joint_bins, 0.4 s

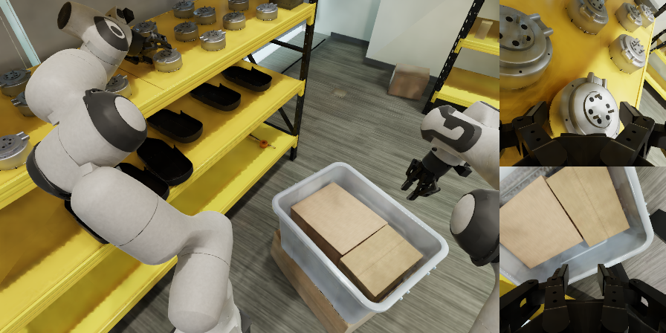R joints 6 37 8 -83 12 107 13, 635 -51 162, -26 24 -94, -77 -64 5, 35. L joints -60 -33 105 -93 -15 132 -22, 457 820 453, 78 -3 -63, 41 -73 54, 85. Camera -202 -15 959, 57 40 -72, 58 -82 -1

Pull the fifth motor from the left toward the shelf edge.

128 128 128 128 128 128 128 108 118 129 128 125 130 139 120 255
